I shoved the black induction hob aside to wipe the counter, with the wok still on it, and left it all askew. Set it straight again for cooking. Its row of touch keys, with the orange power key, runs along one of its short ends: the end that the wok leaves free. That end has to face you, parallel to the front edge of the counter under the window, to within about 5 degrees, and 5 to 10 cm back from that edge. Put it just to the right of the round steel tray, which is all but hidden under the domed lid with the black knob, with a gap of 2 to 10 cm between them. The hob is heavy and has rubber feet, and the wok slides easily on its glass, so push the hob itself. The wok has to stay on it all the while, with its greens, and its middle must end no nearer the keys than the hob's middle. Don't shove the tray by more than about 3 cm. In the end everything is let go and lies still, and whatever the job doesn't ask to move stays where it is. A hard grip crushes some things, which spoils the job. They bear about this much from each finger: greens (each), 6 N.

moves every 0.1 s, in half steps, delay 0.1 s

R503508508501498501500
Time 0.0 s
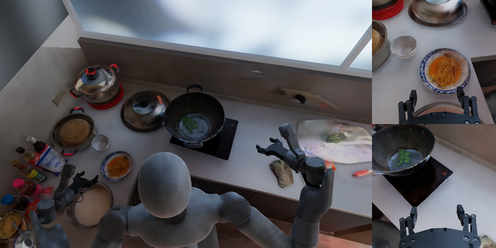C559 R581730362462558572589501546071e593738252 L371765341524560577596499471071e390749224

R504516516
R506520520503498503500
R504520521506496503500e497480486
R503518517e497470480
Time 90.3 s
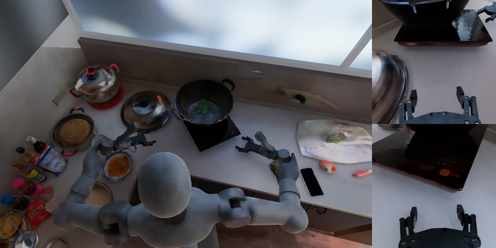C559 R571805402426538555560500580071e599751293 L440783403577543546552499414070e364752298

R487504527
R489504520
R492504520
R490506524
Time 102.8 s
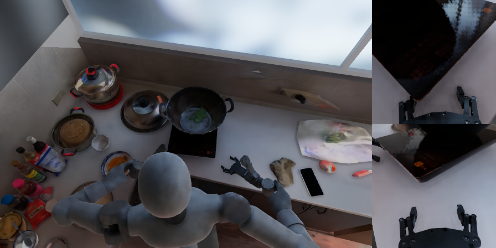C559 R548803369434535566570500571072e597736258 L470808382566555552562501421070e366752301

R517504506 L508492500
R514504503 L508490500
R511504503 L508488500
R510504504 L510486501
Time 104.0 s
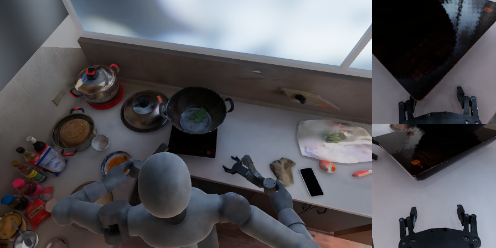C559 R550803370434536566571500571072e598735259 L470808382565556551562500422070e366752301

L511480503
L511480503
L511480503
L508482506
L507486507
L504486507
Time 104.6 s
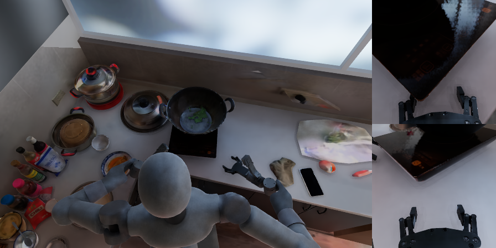C559 R550803370434536566571500571072e598735259 L470807381565556551562499421070e366752301

L504486507
L506486508
L504486507
L504486507
L504486507
L504486507
L504486507
L504486507
L507484507
L507482507
L510480507503498497500
L513480507
L518482504503498497500
L521484501503496497500
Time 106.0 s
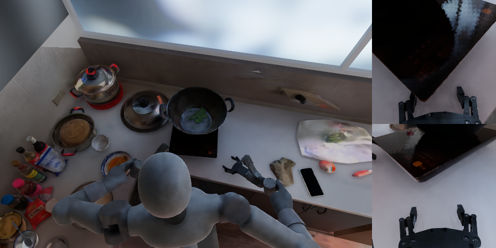C559 R550803370434536566571500571072e598735259 L471806381565557551563499422070e366752302

L523484500
L523484500503496497500
L523486500504496499500
L524486499504498499500
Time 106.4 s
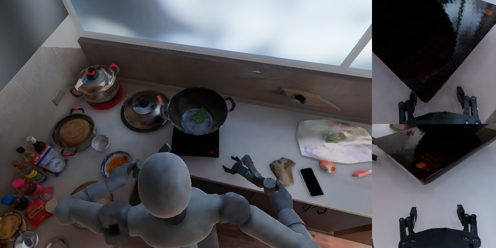C559 R550803370434536566571500571072e598735259 L473806380563557553565499424070e367754302

L524486499503498497500
L523488500503496497500
L521490499503496497500
L523490497
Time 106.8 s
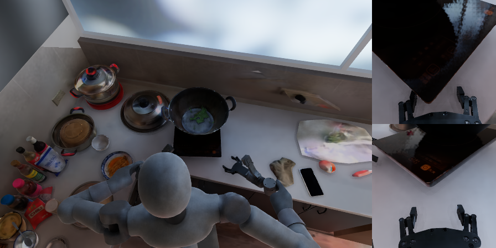C559 R550803370434536566571500571072e598735259 L477805380561557555567500426070e369756303

L523490497503498497500
L523490497503496497500
L524490496
L521490496503498497500
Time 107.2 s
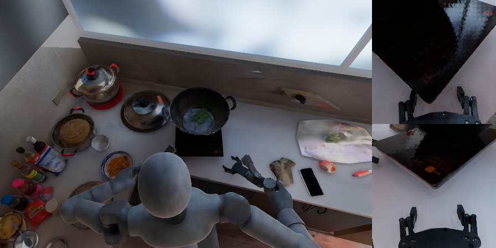C559 R550803370434536566571500571072e598735259 L480805379560556557569500428070e371759304

L516492499
L514492500501498499500
L516492501
L517492500503498497500
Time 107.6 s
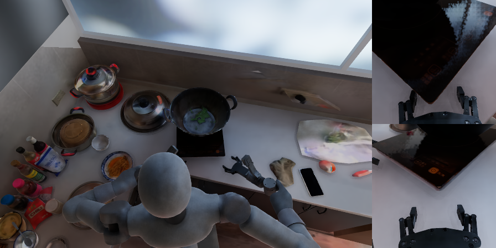C559 R550803370434536566571500571072e598735259 L482805378559556558570499429070e372760304

L516492499
L514492500503498500500
L516492499
L516492499503498497500
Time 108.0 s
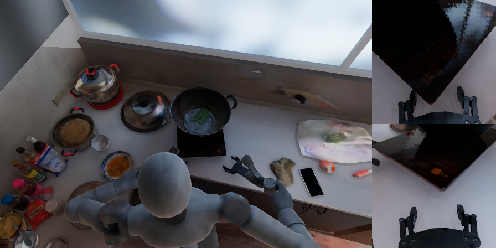C559 R550803370434536566571500571072e598735259 L484805378558556559572500430071e374762305

L510492501
L510492501
L511492500
L511492500
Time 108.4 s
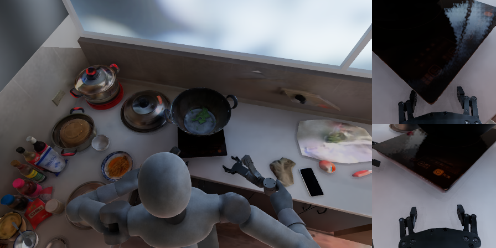C559 R550803370434536566571500571072e598735259 L485805377557556560572499431071e375763305

L511492500503498500500
L510492501
L513492501
L513494501
